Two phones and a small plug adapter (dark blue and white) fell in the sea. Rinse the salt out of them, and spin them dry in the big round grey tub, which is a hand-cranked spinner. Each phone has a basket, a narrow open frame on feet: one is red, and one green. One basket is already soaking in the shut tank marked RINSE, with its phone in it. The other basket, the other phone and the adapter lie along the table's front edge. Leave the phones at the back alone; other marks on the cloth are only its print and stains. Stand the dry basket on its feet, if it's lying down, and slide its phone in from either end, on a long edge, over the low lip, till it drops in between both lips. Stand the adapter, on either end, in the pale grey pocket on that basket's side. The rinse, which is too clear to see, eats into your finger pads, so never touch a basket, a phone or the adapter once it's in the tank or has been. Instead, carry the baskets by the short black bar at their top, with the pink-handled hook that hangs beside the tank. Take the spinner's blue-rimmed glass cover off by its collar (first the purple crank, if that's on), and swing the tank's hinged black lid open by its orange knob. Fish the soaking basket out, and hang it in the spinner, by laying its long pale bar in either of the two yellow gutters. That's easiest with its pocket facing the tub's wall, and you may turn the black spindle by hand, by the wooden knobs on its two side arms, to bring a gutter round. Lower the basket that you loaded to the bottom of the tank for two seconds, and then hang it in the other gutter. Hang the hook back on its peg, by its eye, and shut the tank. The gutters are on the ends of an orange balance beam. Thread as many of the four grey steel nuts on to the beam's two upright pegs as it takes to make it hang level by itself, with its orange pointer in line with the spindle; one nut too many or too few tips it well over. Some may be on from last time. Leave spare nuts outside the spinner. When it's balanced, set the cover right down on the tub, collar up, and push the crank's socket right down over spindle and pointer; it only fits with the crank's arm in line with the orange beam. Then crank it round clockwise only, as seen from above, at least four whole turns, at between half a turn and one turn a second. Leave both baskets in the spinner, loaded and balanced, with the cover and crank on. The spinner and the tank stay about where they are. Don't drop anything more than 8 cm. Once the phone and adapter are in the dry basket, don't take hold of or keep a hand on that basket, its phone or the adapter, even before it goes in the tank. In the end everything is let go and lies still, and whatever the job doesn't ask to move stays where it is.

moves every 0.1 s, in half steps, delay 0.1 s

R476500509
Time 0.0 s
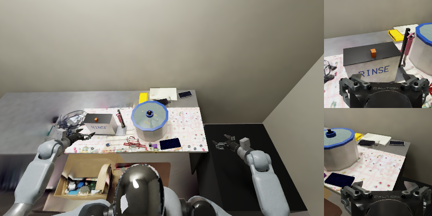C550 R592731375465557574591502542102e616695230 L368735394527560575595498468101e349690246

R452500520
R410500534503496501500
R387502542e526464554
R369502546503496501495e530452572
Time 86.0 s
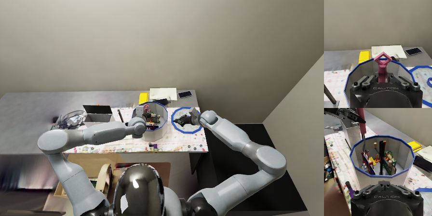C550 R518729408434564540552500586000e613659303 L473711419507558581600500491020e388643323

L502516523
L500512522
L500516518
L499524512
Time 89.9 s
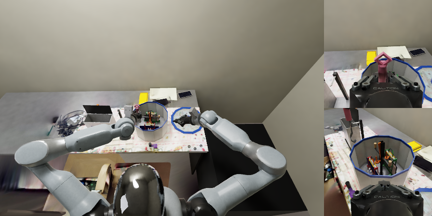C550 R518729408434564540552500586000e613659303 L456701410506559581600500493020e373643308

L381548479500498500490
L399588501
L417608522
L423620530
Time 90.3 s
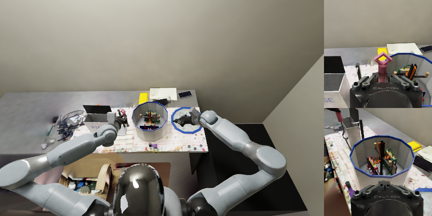C550 R518729408434564540552500586000e613659303 L435709408506558581600500493020e359653293

L421616535498496501490
L426612535
L427610537500496500490
L440582528
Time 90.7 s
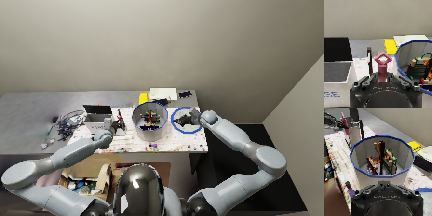C550 R518729408434564540552500586000e613659303 L420736415506559581600500493020e356663292

L454560520
L479522512
L488508503
L499496503
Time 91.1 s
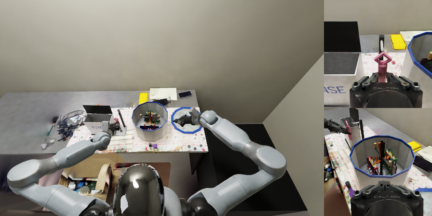C550 R518729408434564540552500586000e613659303 L412746418504559581600500495020e356666293

L501496502
hold
hold
L499496503
L499496503
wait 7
L502498513500498500490
L501496526
L502500532
L499508531
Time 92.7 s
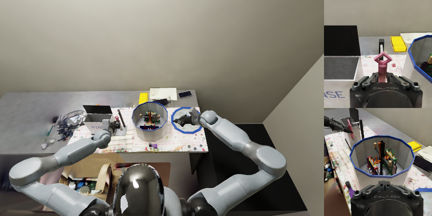C550 R518729408434564540552500586000e613659303 L413745422504558581600500495020e357666296

L500510529
L501510526
L501510526
L501510526
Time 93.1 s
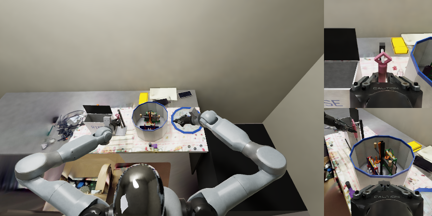C550 R518729408434564540552500586000e613659303 L413746428504559581600500495020e359665301

L500510518
L500516509
L501514502
L502508499
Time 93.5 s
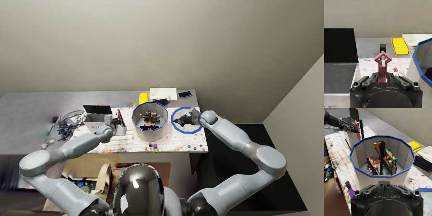C550 R518729408434564540552500586000e613659303 L413747431504558581600500496020e361666304

L502506499
L502506499
L499504498
L499504498
L499504498
L499504498
L499504498
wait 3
R484508518498494496500 L500502500499500498526
R467514538496490491500 L500500500499500498526
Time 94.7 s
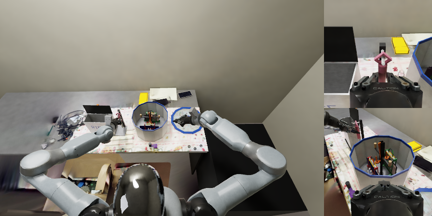C550 R517730408434564539551500586000e611658306 L413748431504559581600500495021e361666304

R446524568494484487500 L499484479500500500522
R433530587494480483500 L497468457500500500506
R427534603493478481500 L494436436496500500500
R425534608493478481500 L490414423491500500500
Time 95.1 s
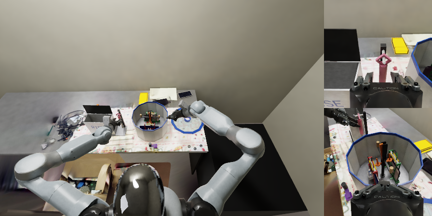C550 R504735420437573526538500592000e594654325 L412744425504560580600500496044e358665298

R438536602496482482500 L485386436491500500500
R446534592498486486500 L480380448487502500500
R474546561498494492500 L456390477485502501500
R497562535 L432412497483500501500
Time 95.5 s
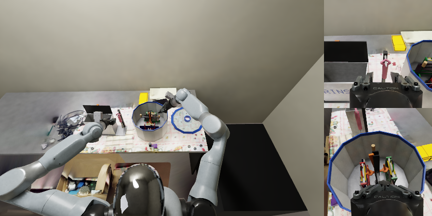C550 R489742437442580514524500597000e567658344 L407723413504568573600500494044e354660284

R514550496 L397450531482496500500
R508526470 L382474558482496500500e555372523
R501504451 L375494577479496503500e599336564
R496500440 L371492592478494506500
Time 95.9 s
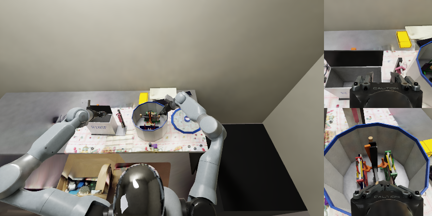C550 R490750436443581515525499597000e566662346 L392715419507578562600498493044e361646287

R482500433 L382490602483494506494
R472500436 L400492607486494507494
R463500445 L435504593490496507495e647506643
R459500451e513496494 L462506584500498509500e597542607
